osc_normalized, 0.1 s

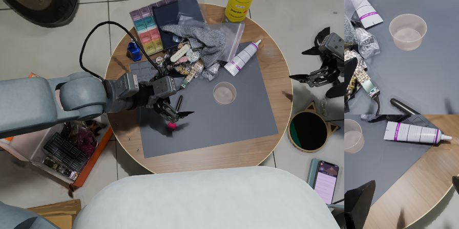R 377 -336 153, 33 47 -82, 82 -57 0, 76. L 331 -49 115, 13 -81 -58, -99 -15 -1, 101. Camera 103 15 915, 21 -2 -98, -8 -100 0

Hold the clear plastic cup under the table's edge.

[0.000, 0.000, 0.000, 0.000, 0.000, 0.000, -0.47, 0.004, -0.038, -0.011, -0.004, 0.004, 0.002, -1.00]
